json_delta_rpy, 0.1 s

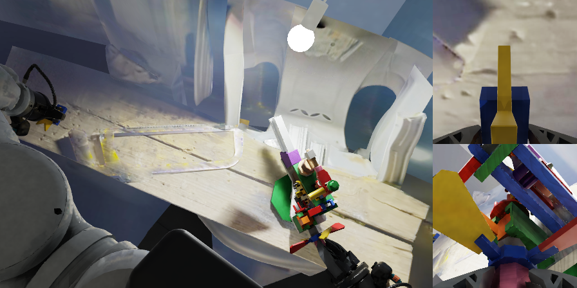R 269 -136 98, 31 93 -18, 63 -34 -70, 22. L 154 621 52, 23 6 -97, -25 97 0, 25. Camera 78 26 972, 27 19 -94, 59 -81 0

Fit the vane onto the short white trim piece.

{"right": {"grip": 0.00}, "left": {"position": {"x": 10.7, "y": -16.8, "z": 4.6}, "rotation": {"roll": -1.5, "pitch": 0.2, "yaw": 6.7}, "grip": 0.00}}
